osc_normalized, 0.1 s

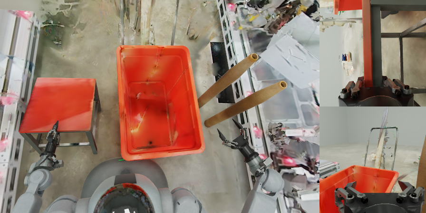R 319 -470 688, 87 46 -17, 47 -88 0, 96. L 390 366 419, 94 -6 -32, -33 -1 -95, 34. Camera 153 1 1533, 29 -17 -94, -5 -98 17

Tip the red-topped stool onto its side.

[0.000, 0.000, 0.000, 0.000, 0.000, 0.000, -1.00, 0.088, 0.002, 0.038, 0.004, 0.057, -0.007, 0.41]
